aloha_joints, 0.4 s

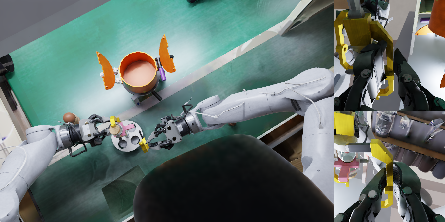R joints -16 -51 -31 -95 125 6 40, 270 55 166, -6 100 -7, -96 -7 -25, 8. L joints 10 -50 38 -62 -120 35 -75, 379 132 172, -11 -99 -10, 99 -11 2, 8. Camera 192 19 1037, 18 -7 -98, -37 -93 0
[0.171, -0.866, 0.663, -1.078, -2.097, 0.616, -1.315, 0.07, -0.272, -0.882, -0.538, -1.659, 2.178, 0.108, 0.696, 0.07]

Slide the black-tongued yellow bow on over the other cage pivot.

[0.171, -0.866, 0.663, -1.078, -2.097, 0.616, -1.315, 0.00, -0.389, -0.926, -0.478, -1.735, 2.375, -0.007, 0.571, 0.00]
